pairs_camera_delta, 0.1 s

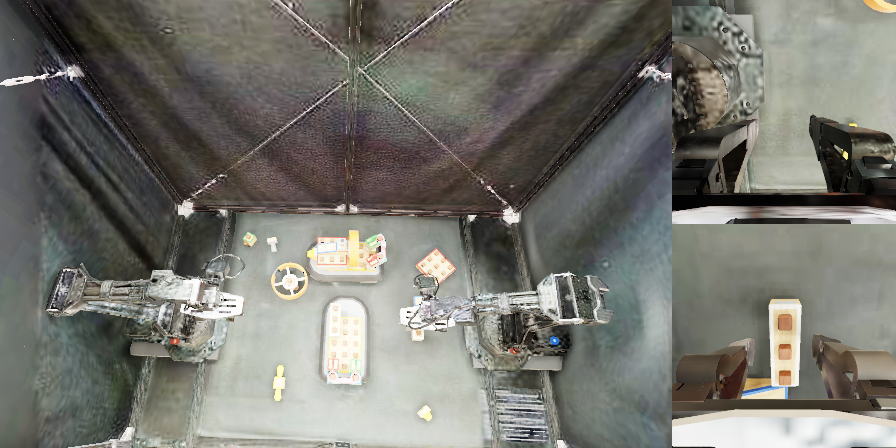R 256 309 1145, 0 45 89, -100 -4 2, 52. L -305 250 1023, 1 45 89, 100 3 -3, 44. Camera 1228, 0 -44 -90

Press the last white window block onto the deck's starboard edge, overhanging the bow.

R: position x=+0 y=+1 z=+2 rotation rx=+0.0 ry=+0.2 rz=+0.3 grip=+1 | L: position x=+0 y=+0 z=+1 rotation rx=+0.0 ry=-0.4 rz=-0.3 grip=+1
